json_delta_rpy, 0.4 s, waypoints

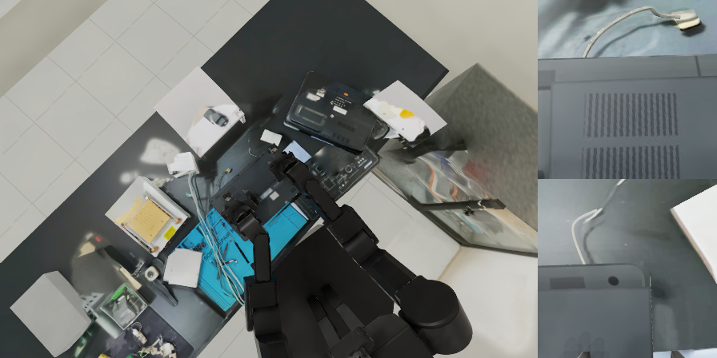R 566 -157 58, 60 14 -79, 12 -99 -9, 36. L 528 43 49, 65 0 -76, 6 -100 6, 85. Camera 404 -21 1194, 10 -7 -99, -58 -81 0

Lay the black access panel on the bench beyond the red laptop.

{"right": {"position": {"x": -4.4, "y": -1.4, "z": -15.0}, "rotation": {"roll": -1.0, "pitch": 0.7, "yaw": 0.5}, "grip": 0.35}, "left": {"position": {"x": 1.2, "y": 1.5, "z": -7.2}, "rotation": {"roll": 0.2, "pitch": -0.1, "yaw": 0.3}, "grip": 0.84}}
